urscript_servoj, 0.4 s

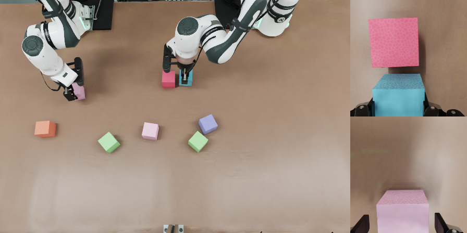R joints 13 4 -2 -158 -1 162 -90, 377 -456 42, -1 -1 -100, 98 20 -1, 89. L joints -32 25 -23 -124 16 145 27, 317 64 59, -4 0 -100, -100 8 4, 59. Camera 860 28 1034, -33 -1 -94, 0 100 -1
servoj([0.2189, 0.0676, -0.0367, -2.7599, -0.0162, 2.8238, -1.5652]) # right
rq_move(2) # right
servoj([-0.5527, 0.4329, -0.4094, -2.1589, 0.2735, 2.5278, 0.4788]) # left
rq_move(87) # left

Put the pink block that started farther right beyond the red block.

servoj([0.2114, 0.0788, -0.0284, -2.7596, 0.0167, 2.8459, -1.6023]) # right
rq_move(114) # right
servoj([-0.6243, 0.4936, -0.3672, -2.0969, 0.3392, 2.5387, 0.3991]) # left
rq_move(201) # left
